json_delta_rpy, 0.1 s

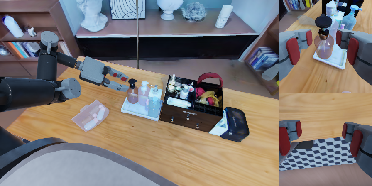R 335 -436 281, -2 -1 -100, -5 -100 1, 106. L 526 356 184, 42 -71 -57, -87 -49 -2, 66. Base. Head 27 52. Camera 73 36 790, 55 28 -79, 45 -90 -1

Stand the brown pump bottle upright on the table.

{"right": {"grip": 0.98}, "left": {"position": {"x": 0.9, "y": -1.0, "z": -1.9}, "rotation": {"roll": -0.1, "pitch": 0.2, "yaw": 0.1}, "grip": 0.65}}
